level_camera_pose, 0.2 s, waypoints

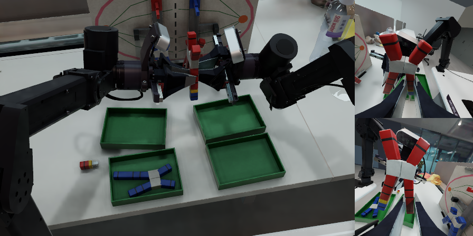R 28 521 529, -97 -12 -20, -17 -20 96, 16. L 25 498 487, 98 14 12, 15 -24 -96, 16. Camera 715, 0 79 61, 100 0 0
R507630382403488480483480596016 L506625372598514512515476404016

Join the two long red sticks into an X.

R507630382403489480483480596000 L506625373598514514517477404000
